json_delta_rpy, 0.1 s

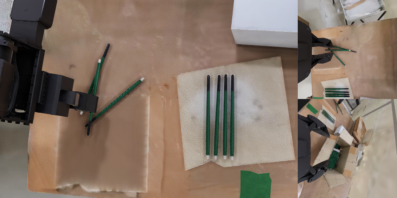R 372 -446 242, 74 30 -60, 38 -93 -1, 92. L 364 115 43, 0 0 -100, -13 -99 0, 18. Camera 297 -207 698, 11 30 -95, 3 -95 -30

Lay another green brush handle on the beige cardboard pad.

{"left": {"position": {"x": 1.8, "y": 0.0, "z": -7.9}, "grip": 0.20}}
